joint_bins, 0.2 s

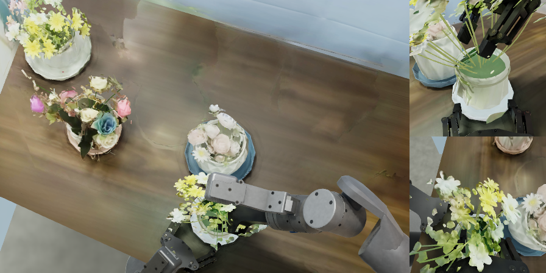R joints 20 45 -56 -119 13 43 36, 264 12 114, 7 66 -75, 100 -10 1, 38. L joints 35 33 37 -101 -4 -19 6, 224 38 27, 73 -61 -30, -64 -77 0, 72. Camera 124 20 1152, 25 3 -97, 11 -99 0

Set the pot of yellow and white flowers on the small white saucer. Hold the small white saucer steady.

128 128 128 129 129 127 128 253 128 128 128 128 128 128 128 255
